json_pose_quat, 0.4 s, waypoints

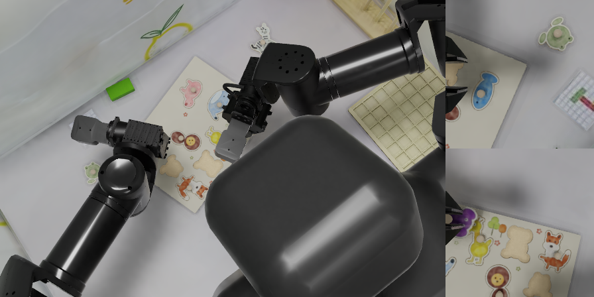R 274 -99 67, -10 18 -98, 86 51 0, 11. L 343 89 67, 0 0 -100, 66 -75 0, 27. Camera 115 66 1236, 13 -9 -99, -59 -81 0
{"right": {"position": [0.274, -0.099, 0.067], "rotation": [0.090, -0.492, -0.864, -0.052], "gripper": 0.011}, "left": {"position": [0.343, 0.089, 0.067], "rotation": [0.002, -0.936, -0.352, 0.002], "gripper": 0.027}}

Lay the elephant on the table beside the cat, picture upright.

{"right": {"position": [0.295, -0.154, 0.067], "rotation": [0.075, -0.675, -0.730, -0.074], "gripper": 0.000}, "left": {"position": [0.328, 0.047, 0.070], "rotation": [0.000, -0.991, -0.134, -0.002], "gripper": 0.028}}
